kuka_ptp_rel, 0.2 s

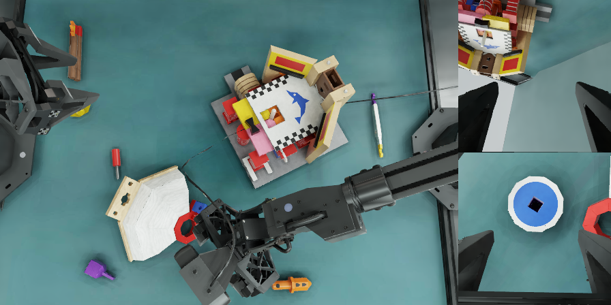R joints 19 20 8 15 33 -32, -196 15 76, -30 39 -87, 78 62 1, 70. L joints -1 -43 36 18 61 138, 47 206 280, 23 -58 -78, 83 54 -15, 62. Camera -158 14 784, 21 -3 -98, 0 -100 3

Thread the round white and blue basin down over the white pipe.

R: PTP_REL {A1 0.43, A2 2.63, A3 -1.68, A4 -0.31, A5 -0.74, A6 1.95}
R: GRIP(71.2)
L: GRIP(60.6)
